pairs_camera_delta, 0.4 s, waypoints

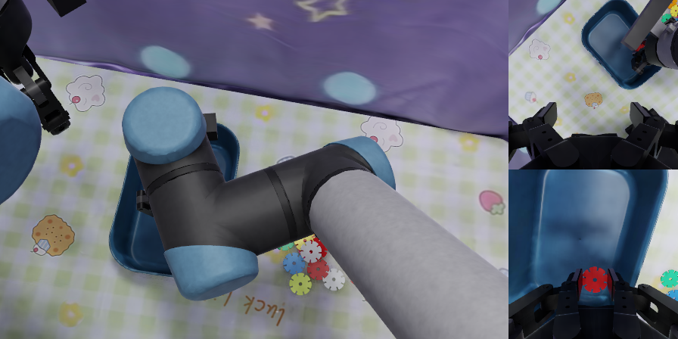R -87 64 757, -1 37 93, 100 -7 4, 30. L -230 -78 560, -1 38 93, 63 72 -29, 85. Camera 802, 0 -37 -93

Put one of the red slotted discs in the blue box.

R: position x=-14 y=+26 z=+37 rotation rx=-0.2 ry=+0.1 rz=-0.1 | L: position x=+0 y=+0 z=+0
